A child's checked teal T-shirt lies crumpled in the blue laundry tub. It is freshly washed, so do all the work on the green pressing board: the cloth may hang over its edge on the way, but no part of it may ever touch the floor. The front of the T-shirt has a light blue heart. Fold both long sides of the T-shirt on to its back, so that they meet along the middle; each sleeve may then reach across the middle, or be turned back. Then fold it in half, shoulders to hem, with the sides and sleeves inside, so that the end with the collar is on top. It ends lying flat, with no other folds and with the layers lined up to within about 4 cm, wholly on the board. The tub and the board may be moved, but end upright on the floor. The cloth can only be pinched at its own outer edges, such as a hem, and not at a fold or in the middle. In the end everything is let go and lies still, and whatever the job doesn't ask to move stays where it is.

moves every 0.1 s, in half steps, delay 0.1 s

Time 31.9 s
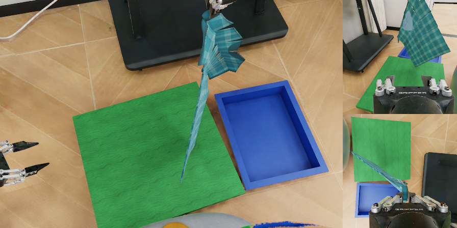C562 R519630376497597524470476592011e587545299 L425697329578544544550500413061e385653206

R500498502502528502490e463470473
R509496506502530500490
R507498504500530502490
R503500503500530502490e452470469
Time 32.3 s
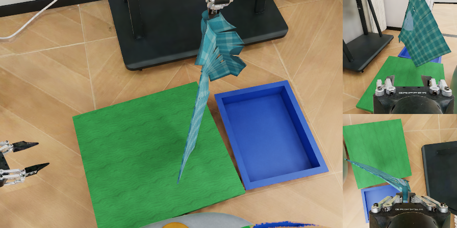C562 R519630376500597524490476597011e580541295 L425697329578544544550500413061e385653206

R502498502502528502490e425456451
R511494506504528499490
R515496507502518498490
R509498504500506498490e478492487
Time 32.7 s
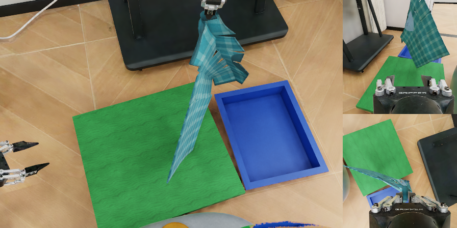C562 R519630375502597524507476597011e571536290 L425697329578544544550500413061e385653206

R503498503e487496493
R502498502
hold
hold
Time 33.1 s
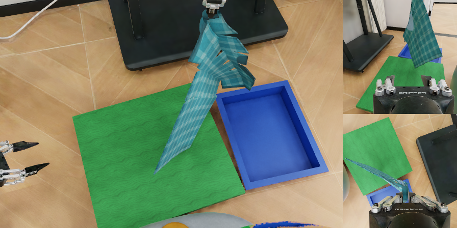C562 R519630376503597524507476597011e569535289 L425697329578544544550500413061e385653206

hold
hold
hold
hold
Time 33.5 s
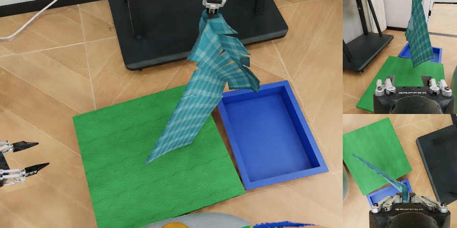C562 R519630376503597524507476597011e569535289 L425697329578544544550500413061e385653206

hold
hold
hold
hold
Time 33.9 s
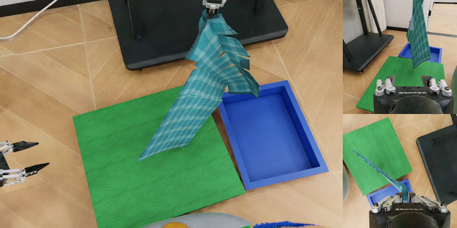C562 R519630376503597524508476597011e569535289 L425697329578544544550500413061e385653206

hold
hold
hold
hold
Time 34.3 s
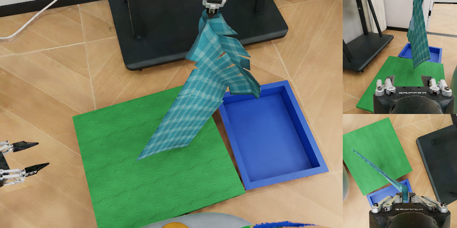C562 R519630376503597524507476597011e569535289 L425697329578544544550500413061e385653206

hold
hold
hold
hold
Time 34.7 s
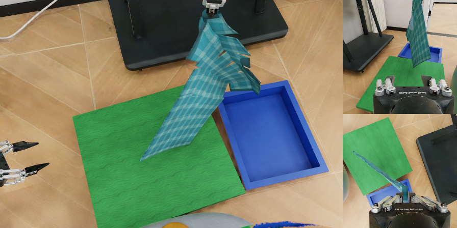C562 R519630376503597524507476597011e569535289 L425697329578544544550500413061e385653206

hold
hold
hold
hold
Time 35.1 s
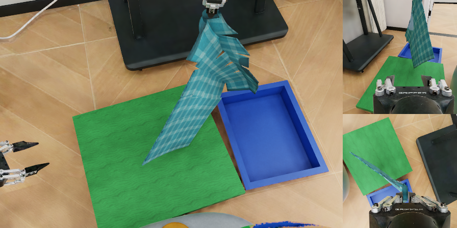C562 R519630376503597524507476597011e569535289 L425697329578544544550500413061e385653206

hold
hold
hold
hold
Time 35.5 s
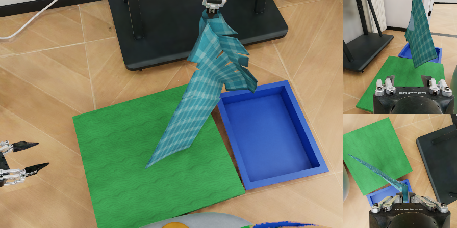C562 R519630376503597524507476597011e569535289 L425697329578544544550500413061e385653206

hold
hold
hold
hold
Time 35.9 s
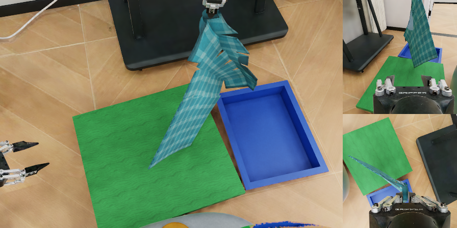C562 R519630376503597524507476597011e569535289 L425697329578544544550500413061e386653205

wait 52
L530506494502494498500
L557512490503490497500
L578516480501490494500
L578514482503488495500
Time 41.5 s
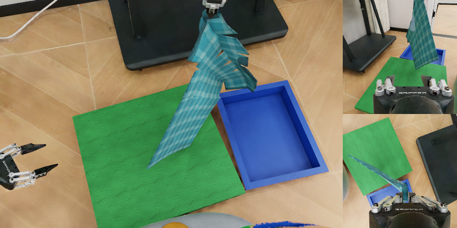C562 R519630376503597524507476597011e569535289 L433699328575542550555500417061e388655199

L578514480503488495500
L576514480503490495500
L576512482503490497500
L575512484503488497500
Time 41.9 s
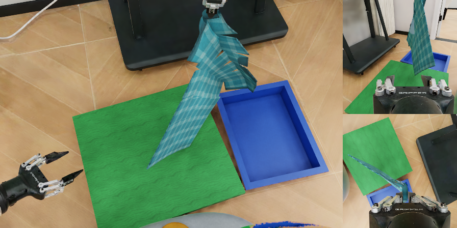C562 R519630376503597524507476597011e569535289 L446703326572539558563501422061e394658190

L577510484503488495500
L578510482503488495500
L578512480503488495500
L578512480501490494500
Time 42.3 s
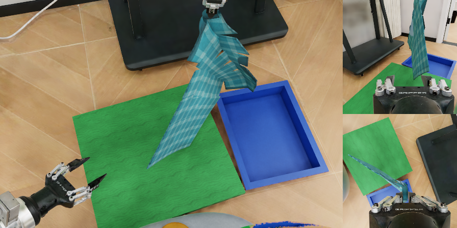C562 R519630376503597524507476597011e569535289 L460705323566536566570502429061e403663183

L579514485501490494500
L578514488503488495500
L570512489502490492500
L569514503501494494500
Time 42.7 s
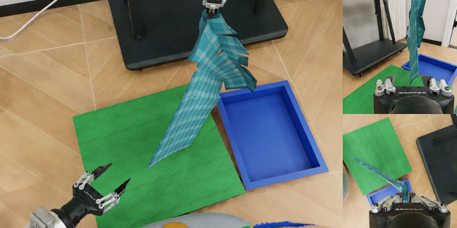C562 R519630376503597524507476597011e569535289 L474708321562533571575500434061e411668178

L566518518503494497500
L546510514
L532512521
L524516532
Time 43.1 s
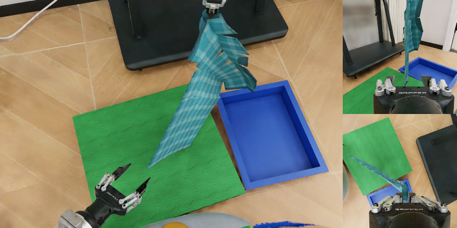C562 R519630376503597524507476597011e569535289 L483711325560532573577500436061e417674180

L527514535
L516510520
L513506517
L512508519
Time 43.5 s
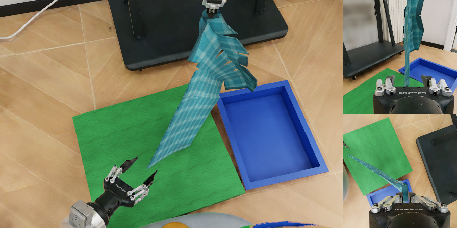C562 R519630376503597524507476597011e569535289 L486714329561532573577500436061e419679185

L514508519
L511508515
L510506512
L509504514
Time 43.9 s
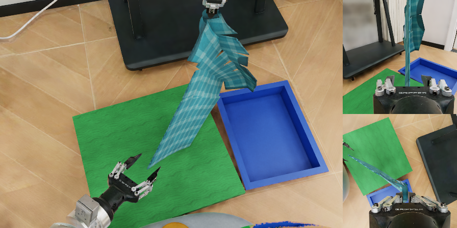C562 R519630376503597524507476597011e569535289 L489715332561531573577500436061e421681188

L509504514
L510506512
L507504508
L503502503
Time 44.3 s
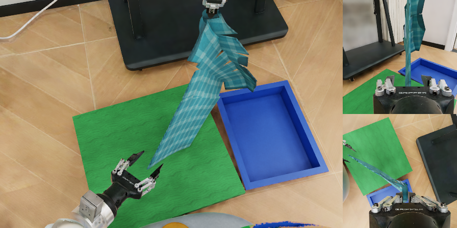C562 R519630376503597524507476597011e569535289 L490716334561531573577500436061e422683189

hold
hold
L500500502500498500460
L500500502500498500460
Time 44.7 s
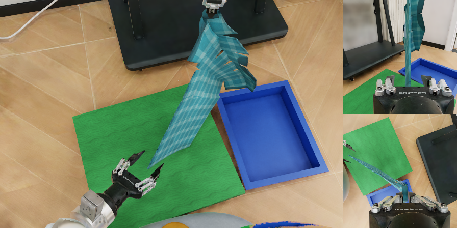C562 R519630376503597524507476597011e569535289 L490716335560531573577500437051e422683190

L502500500500500500460
L502500498500500500469
L502500498500500500480
L500500500500500500488
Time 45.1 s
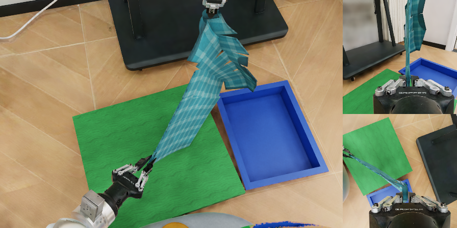C562 R519630376503597524507476597011e569535289 L490716335560531573577500437012e422683190

L500500500500500500488
L500500500500500500488
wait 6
R514506481499496506490 L484476490496508507490
R527512463496490509490 L470452479493518515490
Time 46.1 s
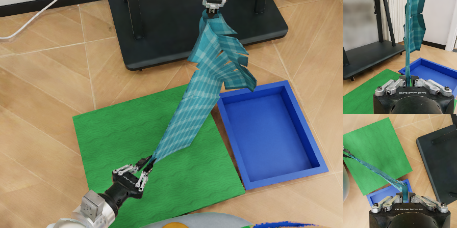C562 R520630375501597524506476597011e571535287 L490716333561534571576499435012e419682190

R527512459494490511490e538488465 L462440486499518516490
R527512459496490509490e529488461 L464440486499518516490
R536512457496490509490 L464442478494520517490
R532512458494492509490 L462440486499518516490
